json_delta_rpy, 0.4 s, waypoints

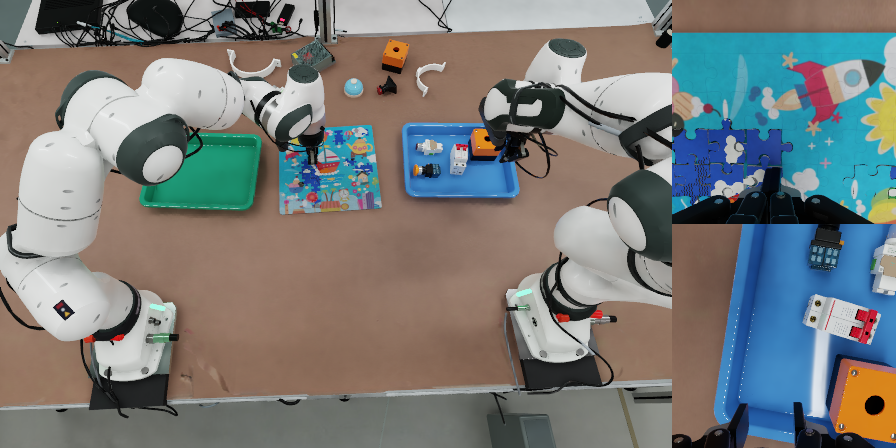R 370 -449 152, 0 0 -100, 99 14 0, 36. L 462 64 19, 0 0 -100, 100 3 0, 1. Camera -233 9 1076, 41 0 -91, -4 -100 -1

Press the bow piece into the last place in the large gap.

{"right": {"position": {"x": 0.0, "y": 0.5, "z": -0.6}, "rotation": {"roll": 0.0, "pitch": -0.1, "yaw": -0.2}}, "left": {"position": {"x": -3.6, "y": 5.9, "z": -2.0}, "rotation": {"roll": 0.1, "pitch": 0.1, "yaw": 2.3}, "grip": 0.06}}
